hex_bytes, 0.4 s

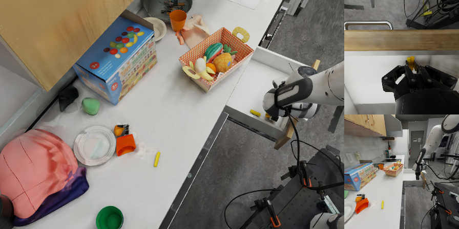R 469 1046 511, 0 100 -1, -49 0 -87, 22. Camera 906, 0 89 45, 100 0 0

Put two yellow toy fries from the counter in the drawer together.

809802803800800800FF6
